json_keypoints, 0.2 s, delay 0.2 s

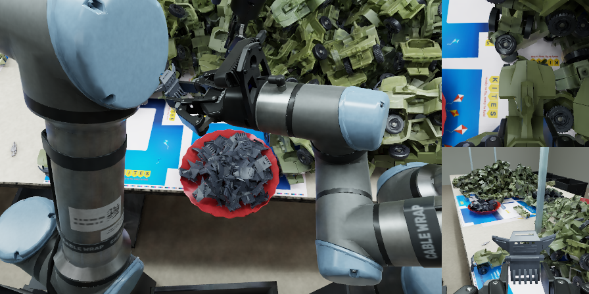R 230 108 332, 34 88 -33, 94 -35 2, 37. L 529 49 183, -11 29 -95, 99 10 -8, 41. Camera -118 -10 731, 53 7 -85, 12 -99 -1
{"right": {"points": [189.6, 2.6, 371.6, 203.3, 118.3, 331.0, 257.0, 98.2, 332.4]}, "left": {"points": [542.1, 13.3, 297.2, 559.4, 51.7, 180.8, 499.3, 45.7, 185.6]}}

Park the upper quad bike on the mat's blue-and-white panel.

{"right": {"points": [189.6, 2.7, 371.6, 220.6, 111.9, 331.5, 239.7, 104.8, 332.0]}, "left": {"points": [543.6, -0.8, 292.3, 564.6, 39.6, 177.3, 504.6, 33.1, 179.9]}}
